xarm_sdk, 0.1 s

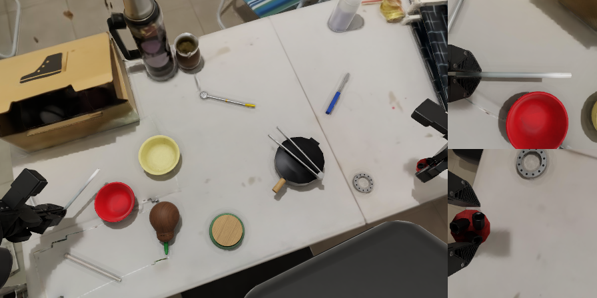R 183 -501 102, -8 -9 -99, 37 -93 6, 48. L 383 433 76, 17 -21 -96, -84 -55 -3, 7. Camera 166 63 862, 30 -10 -95, -32 -95 0
right.set_servo_cartesian([183.2, -500.8, 102.3, 176.6, 6.1, 21.6])
right.set_gripper_position(375)
left.set_servo_cartesian([383.0, 432.7, 75.9, -178.4, -15.7, -57.3])
left.set_gripper_position(58)

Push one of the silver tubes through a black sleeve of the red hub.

right.set_servo_cartesian([192.4, -465.3, 109.6, 178.2, 1.3, 26.1])
right.set_gripper_position(18)
left.set_servo_cartesian([389.8, 418.0, 82.0, -177.7, -17.4, -62.4])
left.set_gripper_position(0)
